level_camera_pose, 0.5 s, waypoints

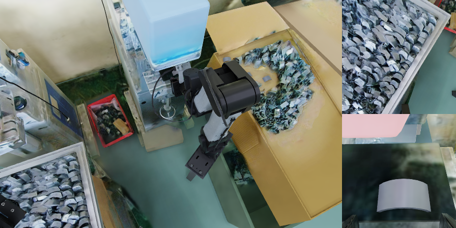R 39 789 505, -31 52 80, 93 -1 36, 58. L -366 512 -34, -35 90 27, 60 0 80, 98. Camera 808, 1 92 39, 100 -1 0
R510697376469552580593499536058 L408628242465590527560500580098

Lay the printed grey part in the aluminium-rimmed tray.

R510690376469543585594499535058
